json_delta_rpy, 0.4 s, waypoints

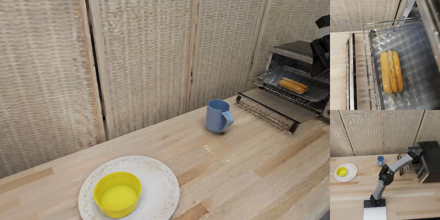R 308 -376 218, 65 -17 -74, -14 -98 11, 65. Camera -2 468 497, 71 -48 -52, -55 -84 2

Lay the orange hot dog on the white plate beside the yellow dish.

{"arm": {"position": {"x": 71.5, "y": -35.4, "z": -51.7}, "rotation": {"roll": -1.4, "pitch": -0.1, "yaw": 4.2}, "grip": 0.88}}
